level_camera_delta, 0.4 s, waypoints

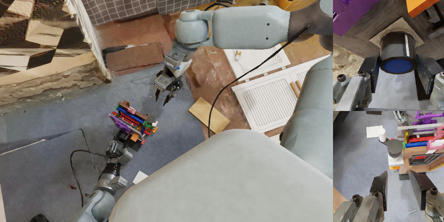R -20 865 294, -31 84 -44, -83 -2 55, 30. L -180 1042 208, 15 38 91, 64 67 -39, 43. Camera 1202, 0 96 29, 100 0 0

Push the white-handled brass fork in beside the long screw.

R532521590495558506501 L500500500500500500487
